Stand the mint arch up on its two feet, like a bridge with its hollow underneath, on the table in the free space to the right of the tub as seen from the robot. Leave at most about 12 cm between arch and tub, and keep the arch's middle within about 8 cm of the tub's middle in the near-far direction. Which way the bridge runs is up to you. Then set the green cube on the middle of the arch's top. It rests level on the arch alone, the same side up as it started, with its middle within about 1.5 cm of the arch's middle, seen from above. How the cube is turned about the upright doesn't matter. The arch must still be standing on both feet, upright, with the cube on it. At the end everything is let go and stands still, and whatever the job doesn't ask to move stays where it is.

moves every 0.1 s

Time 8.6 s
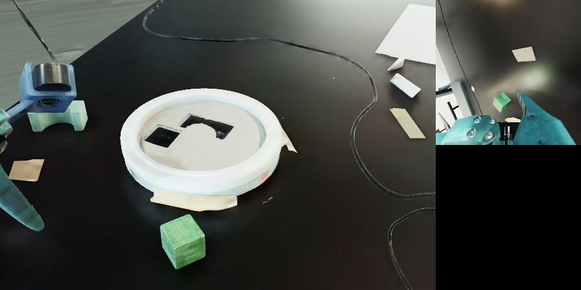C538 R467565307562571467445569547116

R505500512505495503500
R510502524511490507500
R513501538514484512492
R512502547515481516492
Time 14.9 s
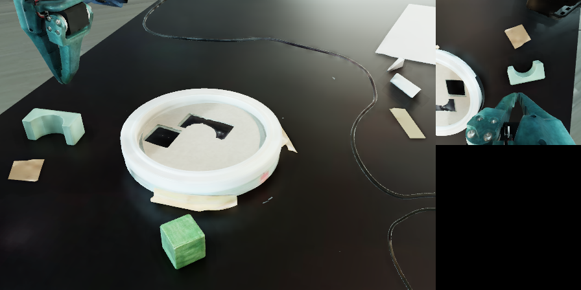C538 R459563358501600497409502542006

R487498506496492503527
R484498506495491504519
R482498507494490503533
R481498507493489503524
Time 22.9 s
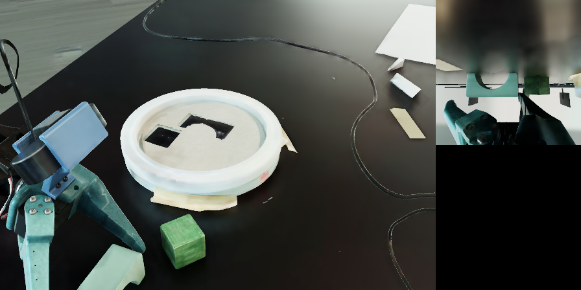C538 R484572304581547466538500592079

R503482506498494511500
R505480507497491516500
R508484509494485522492
R512486510492480523492
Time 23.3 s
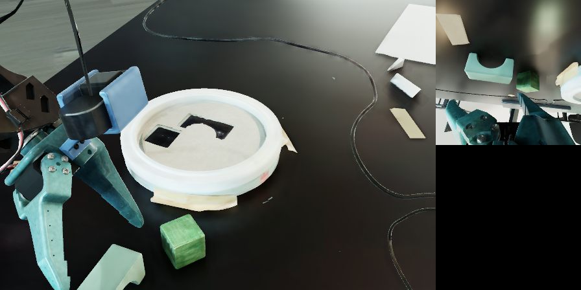C538 R484568307569567474526510596077

R510495511492478525488
R509499511493477526493
R508501511494476526491
R509501512495476525494
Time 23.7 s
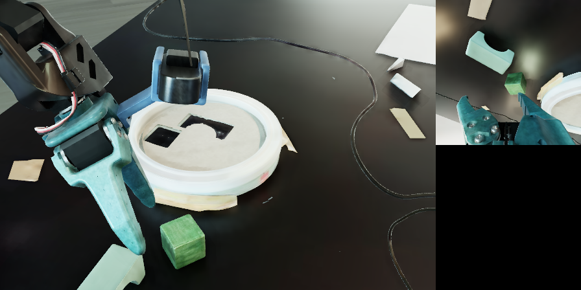C538 R487566311543589487484522596063

R508503511497478522492
R507504510498480518495
R505507507499485514495
R503510506499488510500
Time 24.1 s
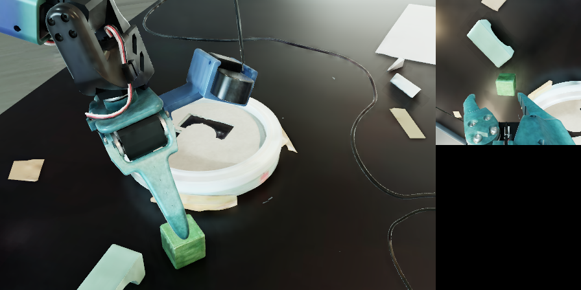C538 R490568314523597492457517589056

R501507504500493506500
R501503502500496502500
hold
hold
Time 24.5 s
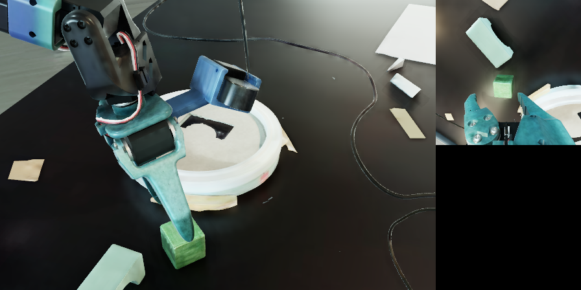C538 R490569315520598493454516587056

hold
R501508502
R502516502
R502519503500498501500
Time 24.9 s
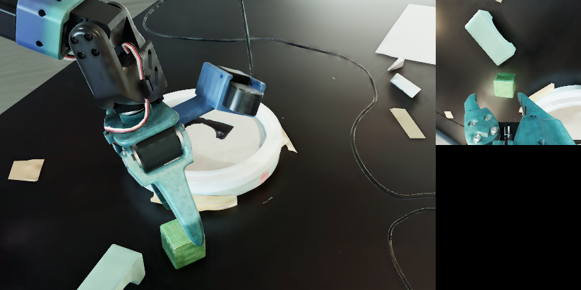C538 R492571315523597493453517586056

R499521503500498502500
R501517500
R500514498500500502500
R500508498500501501460
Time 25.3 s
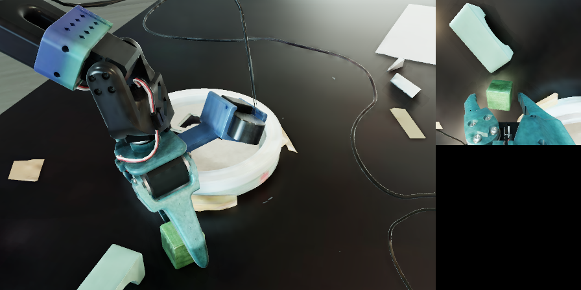C538 R492578315520598493451516586050

R500503499500501501460
R500501499500500500460
R499501500500500500472
R499501500500500500472
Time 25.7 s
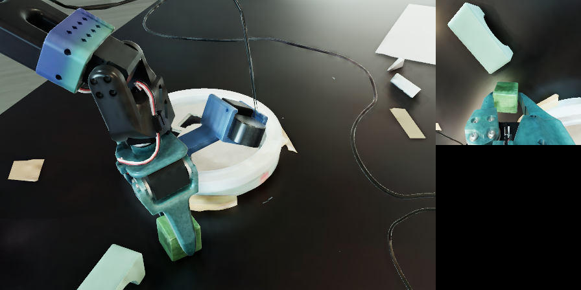C538 R492578315520598493451516586030

R499501500500500501472
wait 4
R500489500
R500478499
R494470490500505499490
R490465482499510497490
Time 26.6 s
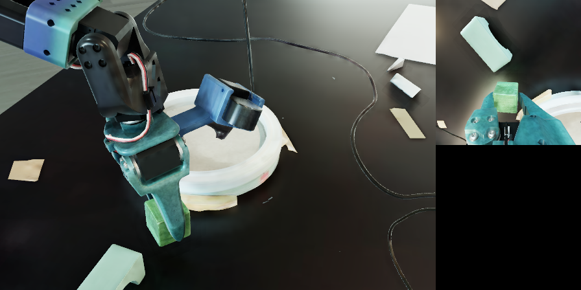C538 R489571314516598493454514588030

R480478474500515498490
R475490471499518498490
R475497476500516499490
R478499482500513500490
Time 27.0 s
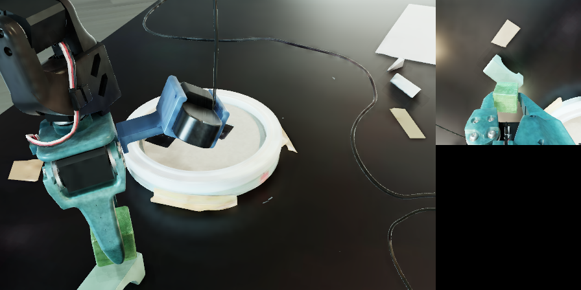C538 R480567304516598490473514595030

R489498491500507499490
R496498496500503499490
hold
hold
hold
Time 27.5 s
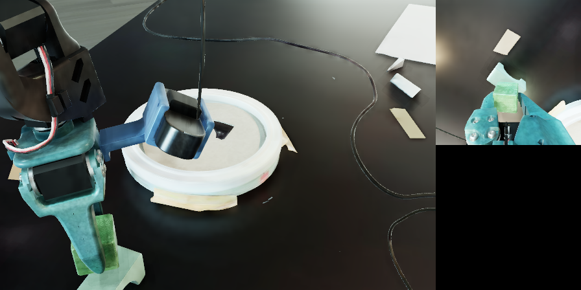C538 R478566302516598489477515596030

R501504498
R501508497500501501490
R500511498
R500511499
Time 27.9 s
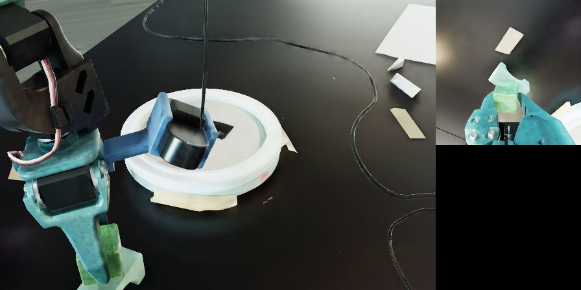C538 R479568301517598488478516596030

R499509500
R499508500
R499505501
R499503500
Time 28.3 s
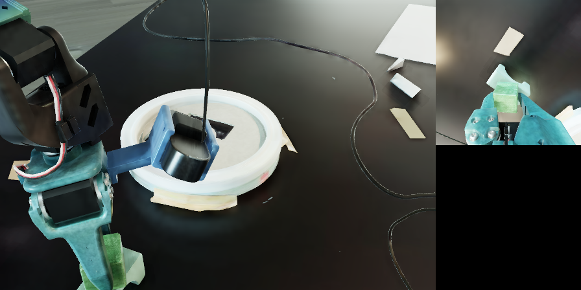C538 R479570301517598488478516596030

R499502500
hold
R499502501
R499502501
R499503500
R499503500500500501518
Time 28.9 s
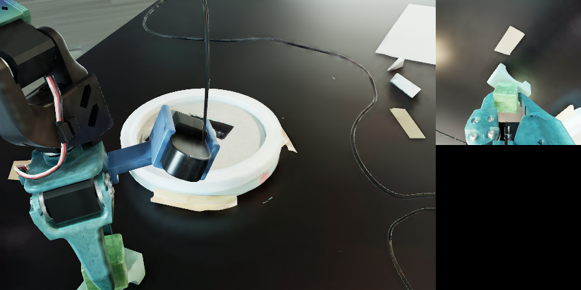C538 R480570301518598488478516596030

R499502501501500501518
R498502501501500501516
hold
hold
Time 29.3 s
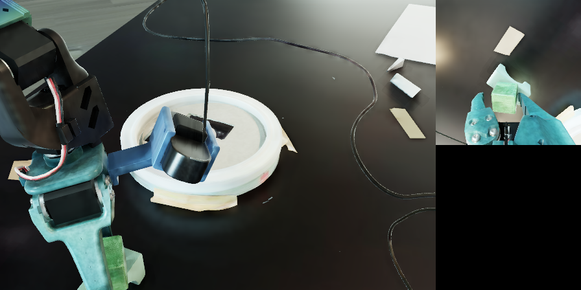C538 R480571301517598488478516596046

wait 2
R498494502
R497487504
R494477503
R495469502
